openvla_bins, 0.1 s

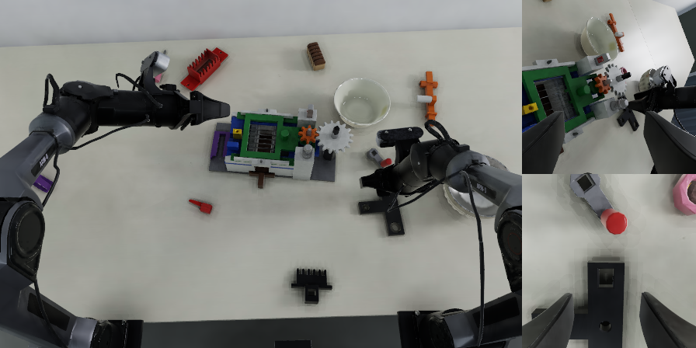R 275 24 838, 2 22 98, 100 -8 0, 49. L -84 -113 719, 85 -5 52, 52 7 -85, 60. Camera 830, -2 -40 -92

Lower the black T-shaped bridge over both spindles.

128 129 130 128 128 128 129 128 128 128 128 128 128 153
